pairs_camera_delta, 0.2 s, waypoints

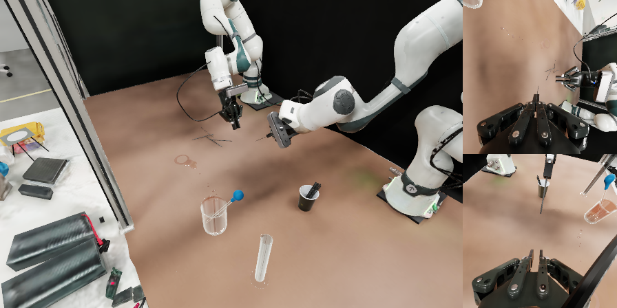R 22 -131 1113, 29 93 21, -72 36 -60, 17. L 153 -75 941, -42 17 89, -38 -92 0, 2. Camera 789, 0 -76 -65

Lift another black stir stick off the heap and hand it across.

R: position x=-26 y=-10 z=+17 rotation rx=+0.7 ry=-5.8 rz=-0.2 grip=-1 | L: position x=+22 y=+5 z=-19 rotation rx=-3.4 ry=+0.7 rz=-1.6 grip=-2
